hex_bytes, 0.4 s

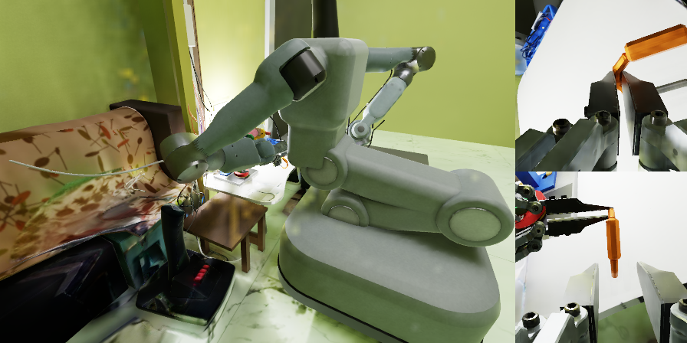R 177 475 1059, -79 53 31, 52 32 79, 26. L 102 495 1090, 30 46 83, 36 76 -55, 5. Camera 567, 0 46 89, 100 1 0

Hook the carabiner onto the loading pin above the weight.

8098058DE81A7A7806C14800800800800800800FFF
